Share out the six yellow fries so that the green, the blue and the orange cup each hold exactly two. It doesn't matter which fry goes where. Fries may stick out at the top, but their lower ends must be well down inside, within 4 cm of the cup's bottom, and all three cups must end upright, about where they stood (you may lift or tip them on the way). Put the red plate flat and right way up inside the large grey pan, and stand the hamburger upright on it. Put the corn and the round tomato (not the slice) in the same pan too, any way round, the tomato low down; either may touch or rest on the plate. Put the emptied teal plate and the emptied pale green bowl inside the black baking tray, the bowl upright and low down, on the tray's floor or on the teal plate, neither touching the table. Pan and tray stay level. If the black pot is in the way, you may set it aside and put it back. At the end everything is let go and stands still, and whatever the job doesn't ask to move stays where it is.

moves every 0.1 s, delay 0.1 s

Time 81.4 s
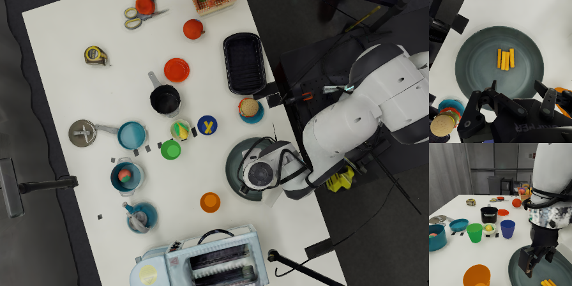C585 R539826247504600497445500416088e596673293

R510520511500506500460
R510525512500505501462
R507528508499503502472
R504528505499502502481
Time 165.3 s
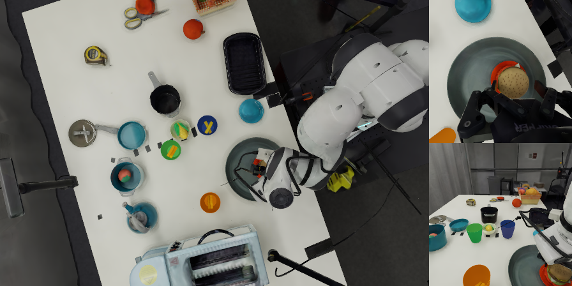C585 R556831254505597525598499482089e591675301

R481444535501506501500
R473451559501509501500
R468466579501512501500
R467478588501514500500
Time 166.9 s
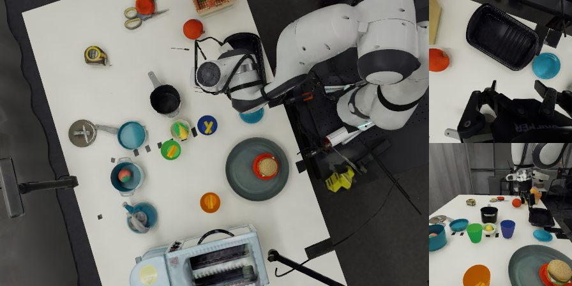C585 R507815339516597517560504420089e589676328

R454504570496522495500
R453504569496520495500
R452505568496519496500
R451506568496519496500
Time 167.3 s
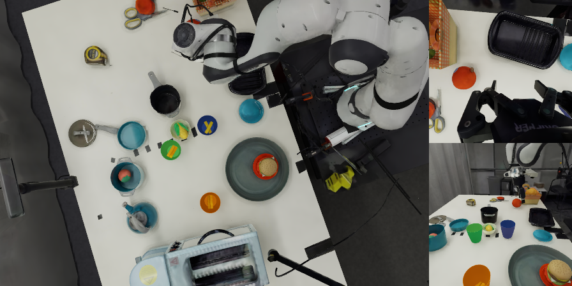C585 R495815359520597514543504410089e580685334

R451507569496518496500
R451508569496517496500
R456511559495515497500
R460513550495512498500
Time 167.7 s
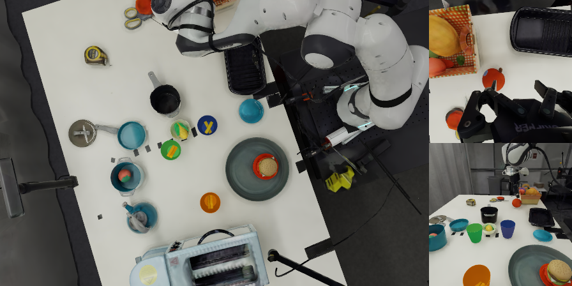C585 R481816384526596511525505403089e570703342

R471516532494508499500
R480517518494504499500
R488513505494502500500
R493506499494500500500
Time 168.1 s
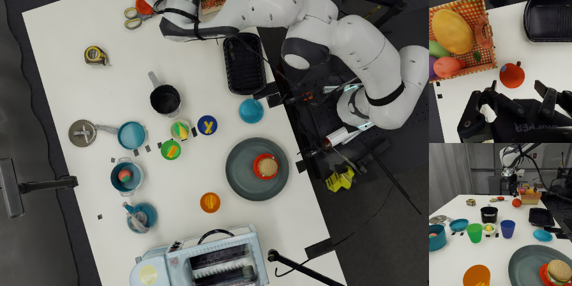C585 R475821394527596510518505402089e564719346

R496500496494500500500
R498496494494499500500
R500495493494499499500
R501496492494499499500
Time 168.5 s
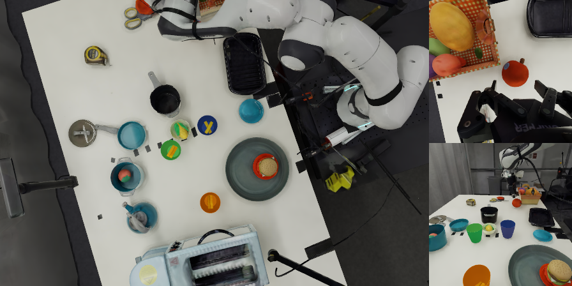C585 R474822394527596509517504402089e563723347

R501497494495499499500
R500499496497500500500
hold
hold
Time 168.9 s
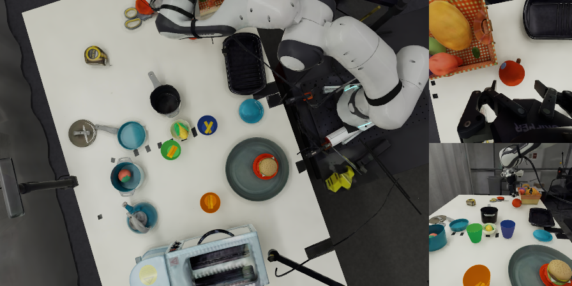C585 R474821393527596506518501402089e563724347

hold
hold
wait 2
R502503500499485502500
R504506500498471503500
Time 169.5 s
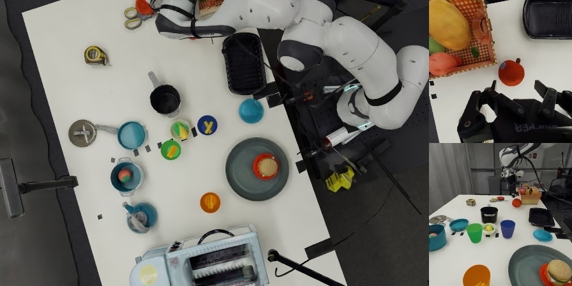C585 R474821393527596505519500402089e563724347

R506508499498456504500
R510506499499448504500
R513503497501444502500
R515501495502442501500
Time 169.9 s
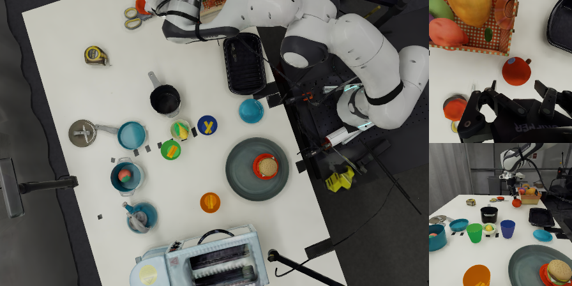C585 R472826394518597513562499421089e565718348

R517501494504441500500
R517502493505440499500
R518508493505453498500
R518513493504466498500
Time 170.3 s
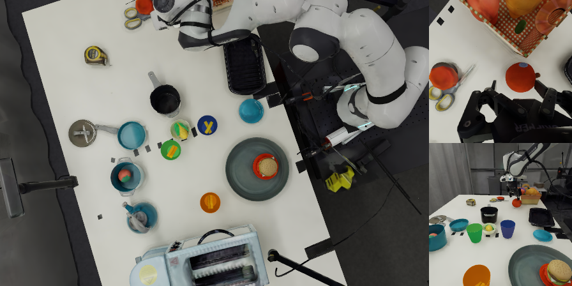C585 R473828395510597523592500460089e568711349

R516518495502479499500
R512520498501488500500
R509517501501493501500
R505516502501495502500
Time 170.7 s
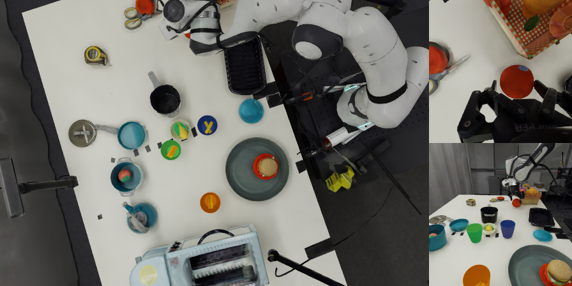C585 R477834394508596525598498479089e569709350

R502511502502496502500
R501507501502496502500
R500503500502496502500
R499501500502497502500
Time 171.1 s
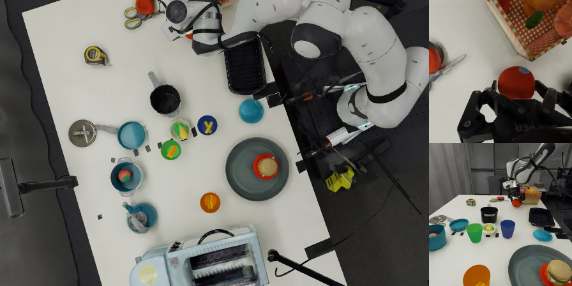C585 R478837395508596525598497480089e569710350

R499501500502497502500
R499501500502497502500
R501501499501498502500
R502500499
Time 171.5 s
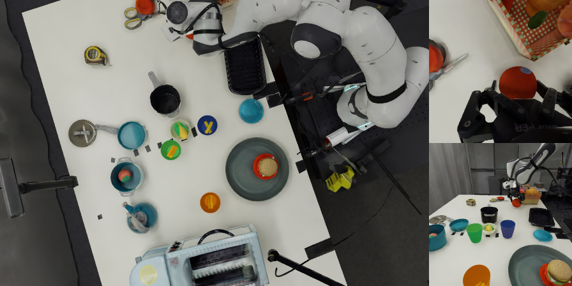C585 R477838395505596527598499483089e569710350

R503499499
R502497500
R502496500
R502496500
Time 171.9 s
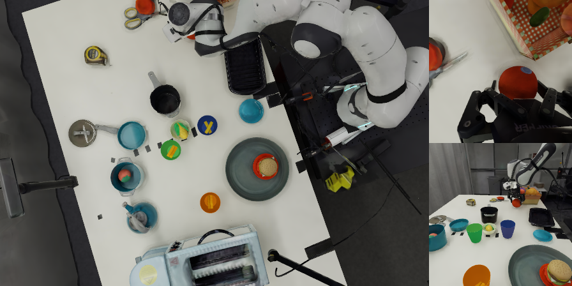C585 R477838395505596527599500484089e569710351

R501496499
R501498499
hold
hold
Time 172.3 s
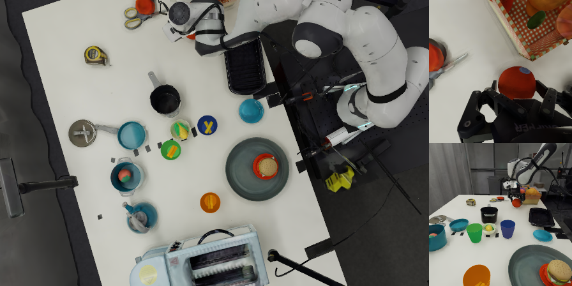C585 R478837395505596527599500483089e570709350

hold
hold
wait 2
R499500500500499500460
R499500500500499500460
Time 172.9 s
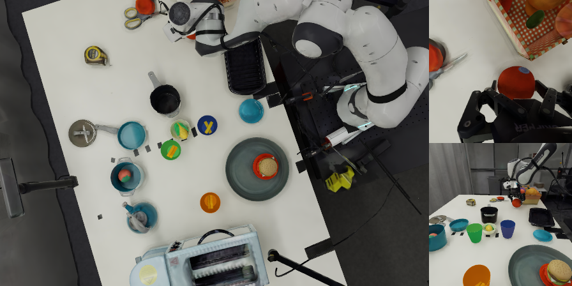C585 R478837394505596527598500483087e570709350

R499500500500500500460
R499500500500500500460
R500490499500500500460
R500481498500500500460
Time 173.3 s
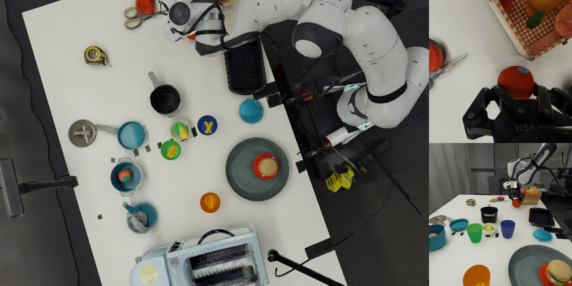C585 R478837395505596527599500483065e570709350

R507470482500500500460
R515463466500501499460
R526464442
R535467425500502498490
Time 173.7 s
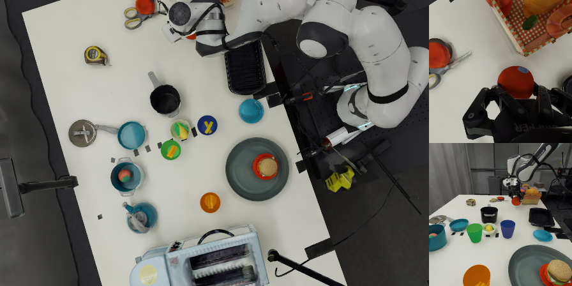C585 R478831390503596527599501483065e572703348

R542474415500503498490
R545479412500503498490
R546482413501504499490
R545484416501504500490
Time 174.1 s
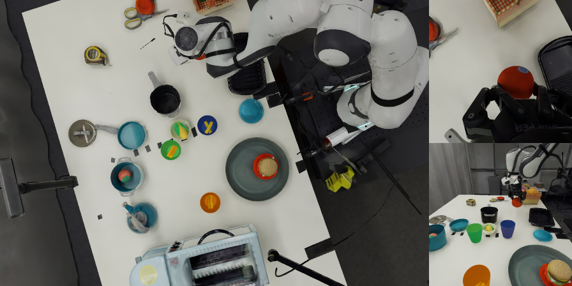C585 R487825366506596526598499481065e577690339

R543485417501504501490
R541485418501504501490
R539484419501504501490
R538484419501504501490
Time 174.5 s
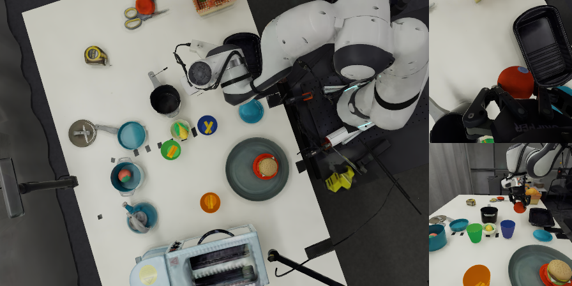C585 R500822337508596526597499477065e583680328

R537484419501505501490
R537484418500505501490
R537483418500506500490
R537483418500506500490
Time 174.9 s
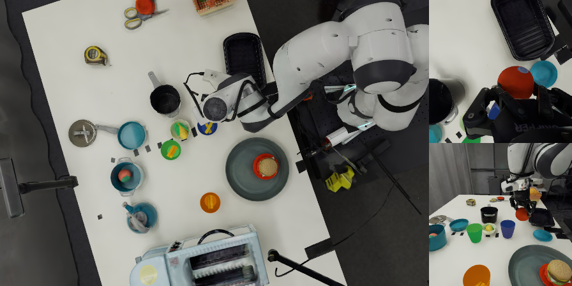C585 R511819311507596526597500474065e589675319

R537483419500506499490
R537483419500506499490
R536487419501505499490e515492469
R535490418501505499490e510496469
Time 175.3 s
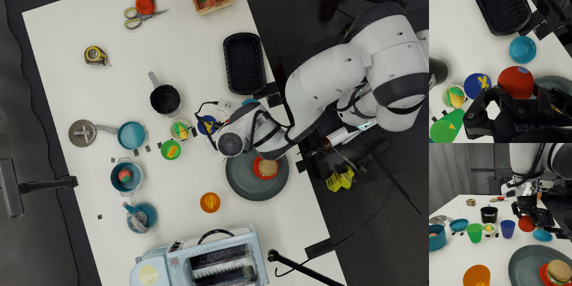C585 R522817286507596526596501471065e593672311

R531502425501505499490
R527512432500505499490
R516529455500504498490
R507545473500503497490
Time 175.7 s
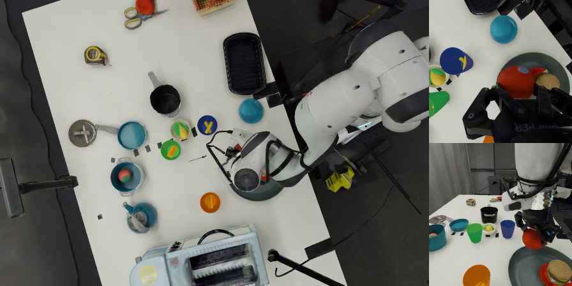C585 R532818267507596526595502469065e593672304

R496548487499503498490
R488547494
R486537496
R486528495
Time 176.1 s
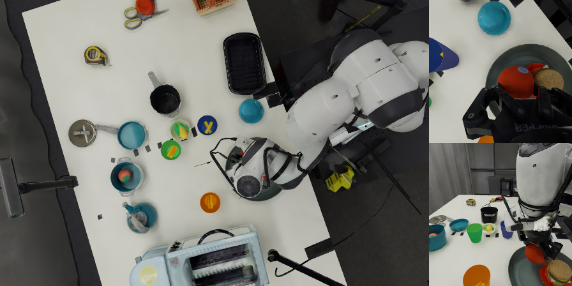C585 R535831265510596526594500467065e586678302

R487517493
R488509492
R488505492
R489503493
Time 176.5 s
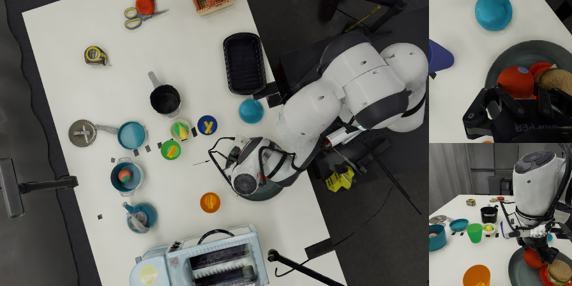C585 R534834264510596525594499466065e582681302

R491503495
R495503497
R498502500
hold
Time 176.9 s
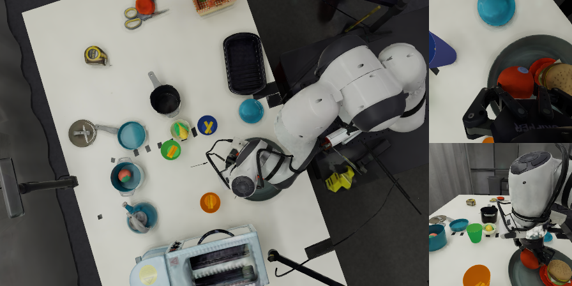C585 R532835262509596525594500466065e581682301

hold
hold
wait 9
R501499501501499499524
R501499501501499499524
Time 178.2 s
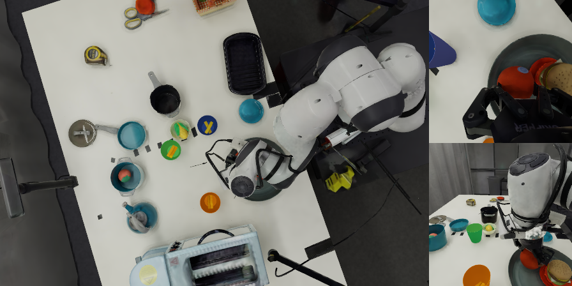C585 R532835263509596526594500466065e581683301

R500499500500500500524
R499498498500500500518
R499485496500500500509
R499472494
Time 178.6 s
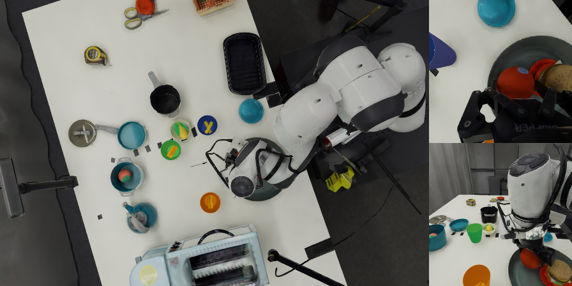C585 R532835263509596526594500466089e582682301

R499458503498499497500
R499447512495499494500
R497453540489498488500
R496464564485497483500
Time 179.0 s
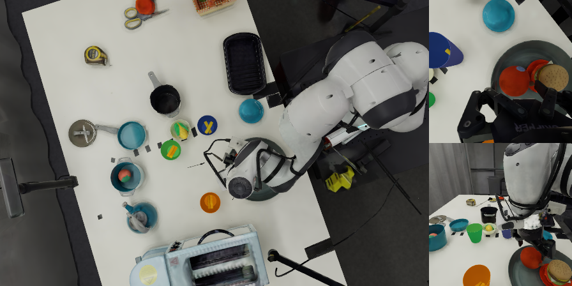C585 R530823265513596525594496467089e586678305

R497482582480496478500
R497495588477496475500
R496505584474496475500
R492509577473496476500
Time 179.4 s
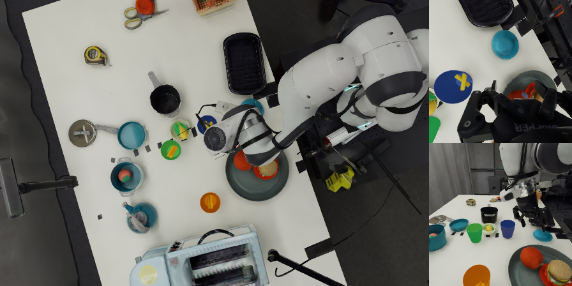C585 R528818294535593510591469473089e587676317

R488515562476497480500
R486519550479498484500
R486523527484499489500
R487523509488500494500
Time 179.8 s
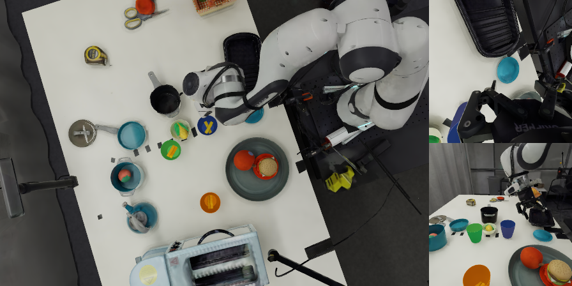C585 R527821316551586497584449482089e581683329

R490517496492500497500
R492510491494500498500
R494504492495500499500
R494501493496500499500
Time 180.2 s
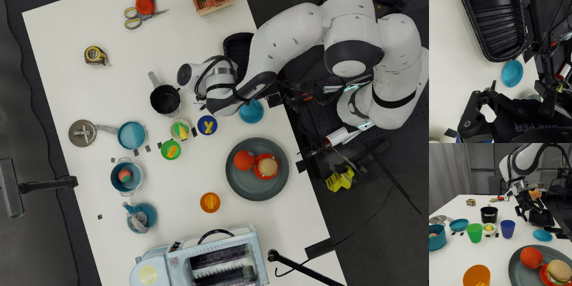C585 R525825317553584493583446484089e577687333

R495501493496500500500
R496501493496500500500
R497502493496500500500
R498502495
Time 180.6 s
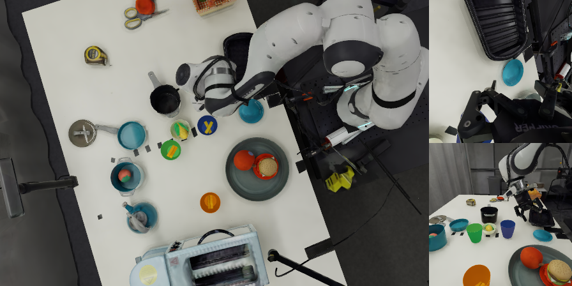C585 R524825316553584492583446486089e577688333

R499501497
hold
hold
hold
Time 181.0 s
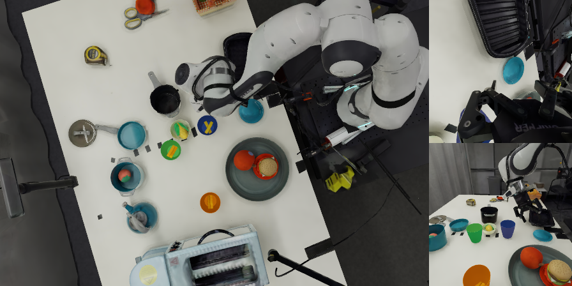C585 R524826315554584490583445486089e576689333

hold
R501505501501500500460
R501510501501500500460
R501516501501500500460
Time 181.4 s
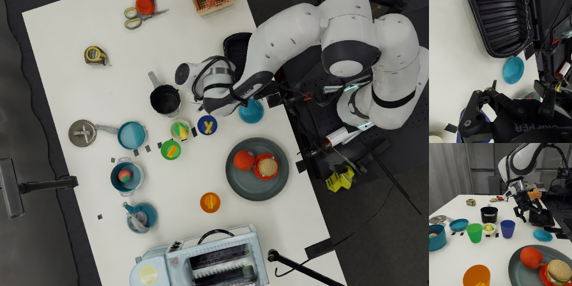C585 R524826315554584490583445487077e576689333

R500520502501500500460
R498522502501500501460
R496524503501500502460
R495525503502500502469
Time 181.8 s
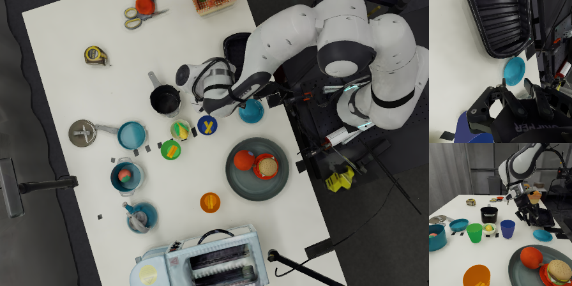C585 R525830314555582489581443487039e574692334

R495525504502500502479
R495524504502499503489
R495524505503499503500
R495520505503499503500
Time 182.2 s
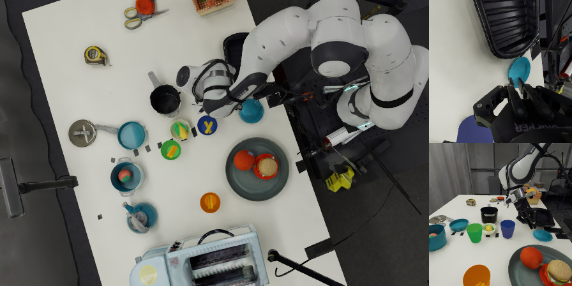C585 R526836314556582488581443486018e572695334

R495517506503499503500
R496513505503499503500
R497511505503499503500
R500509505504498503500
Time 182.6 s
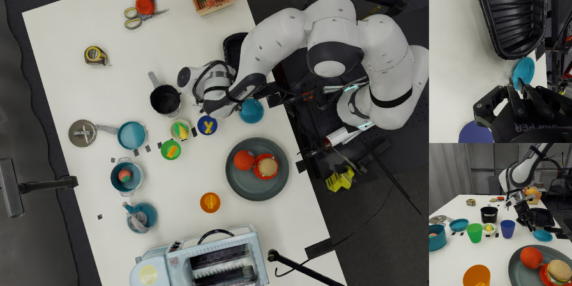C585 R526839314556582487581443486018e570697335

R503508505504498503500
R505507504504499503500
R507506503504499503500
R508506504504499503500
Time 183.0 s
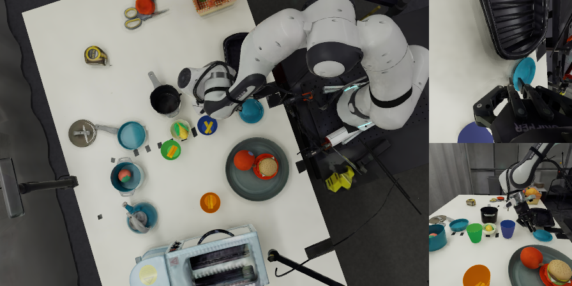C585 R526839314556582488581443487018e570697335

R509504504504499503500
R508503504504499503500
R508502505504499503500
R506501506504499503500
